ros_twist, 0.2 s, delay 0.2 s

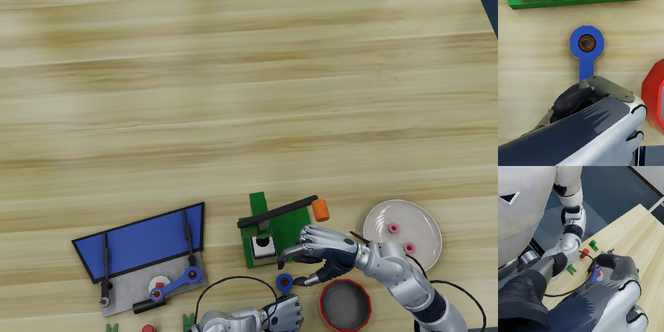R 197 -12 346, -45 78 -44, 66 62 43, 27, tips 12 74 136, 13 114 135, -1 78 86, -15 79 84, -29 84 78. L 166 -21 30, 26 -5 -97, 3 -100 5, 28, tips -5 79 133, -8 120 132, 4 82 83, 18 84 81, 32 88 73. Camera 71 45 1030, 43 0 -90, -5 -100 -2

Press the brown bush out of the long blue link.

right_twist: {linear: {x: 0.075, y: -0.027, z: 0.093}, angular: {x: 0.39, y: 0.53, z: -0.22}}
right_gripper: {position: 0.032}
right_thumb: {thumb_x: 0.000, thumb_y: 0.000, thumb_z: 0.000}
right_index: {index_x: 0.000, index_y: 0.000, index_z: 0.000}
right_middle: {middle_x: 0.000, middle_y: 0.000, middle_z: 0.000}
right_ring: {ring_x: 0.000, ring_y: 0.000, ring_z: 0.000}
right_little: {little_x: 0.000, little_y: 0.000, little_z: 0.000}
left_twist: {linear: {x: 0.000, y: 0.002, z: 0.000}, angular: {x: 0.00, y: 0.00, z: 0.00}}
left_gripper: {position: 0.032}
left_thumb: {thumb_x: 0.000, thumb_y: 0.000, thumb_z: 0.000}
left_index: {index_x: 0.000, index_y: 0.000, index_z: 0.000}
left_middle: {middle_x: 0.000, middle_y: 0.000, middle_z: 0.000}
left_ring: {ring_x: 0.000, ring_y: 0.000, ring_z: 0.000}
left_little: {little_x: 0.000, little_y: 0.000, little_z: 0.000}
